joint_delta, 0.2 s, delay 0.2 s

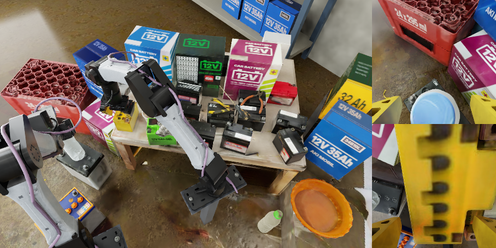R joints 22 140 117 -67 0 58, 438 -34 88, 0 1 -100, -59 -81 -1, 67. L joints -1 115 50 28 0 0, 481 200 90, 80 -2 -60, -2 -100 0, 64. Camera -204 2 850, 51 -27 -82, -47 -88 0

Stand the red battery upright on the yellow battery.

R494480598378499494501 L505351407446500501501
